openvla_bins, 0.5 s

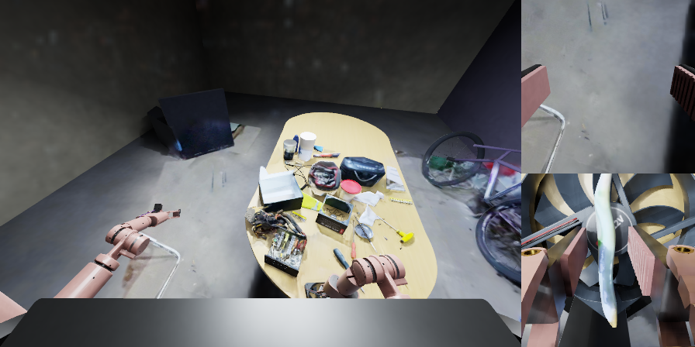R 249 479 660, 0 73 68, 74 46 -49, 31. L -439 185 870, 0 0 100, 100 -3 0, 81. Base. Camera 847, 0 -73 -68

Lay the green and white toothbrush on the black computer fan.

131 97 100 138 135 120 180 128 128 128 128 128 128 254 128 128 128
